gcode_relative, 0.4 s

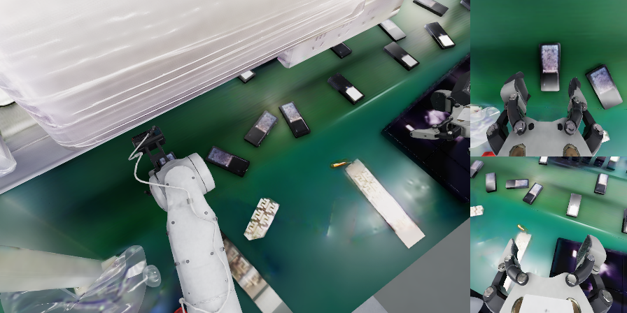R 360 -455 178, 77 29 -57, 35 -94 0, 120. L 600 131 67, 51 3 -86, 1 -100 -2, 80. Camera 294 127 753, 34 -22 -92, -53 -85 0

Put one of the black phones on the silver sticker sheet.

T2 G91 G1 X6.5 Y-5.2 Z-3.7 A0.1 B0.5 C0.0 S78.2
